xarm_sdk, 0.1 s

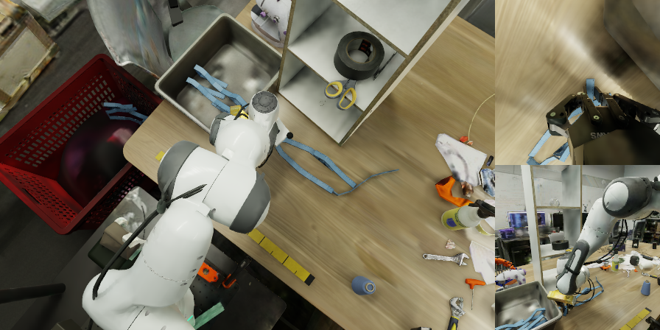R 586 132 13, 0 0 -100, 77 64 0, 19. Camera 224 -94 1320, 19 15 -97, 64 -77 1
arm.set_servo_cartesian([586.0, 131.5, 13.4, 179.9, 0.1, 130.1])
arm.set_gripper_position(201)

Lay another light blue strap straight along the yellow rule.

arm.set_servo_cartesian([571.0, 130.8, 77.7, 179.9, 0.1, 131.4])
arm.set_gripper_position(0)
